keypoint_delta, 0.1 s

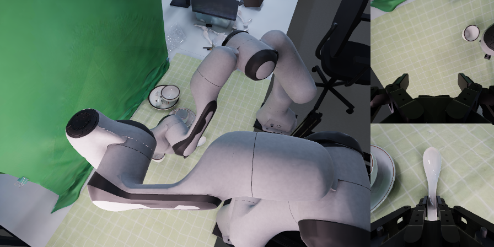R 12 1029 463, 48 84 26, 48 0 -88, 15. L -201 690 217, 0 100 0, 71 0 71, 85. Camera 1061, 0 86 51, 100 0 0

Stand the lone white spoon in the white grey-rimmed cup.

R501466500507500486493499511 L500500500503500503497499497
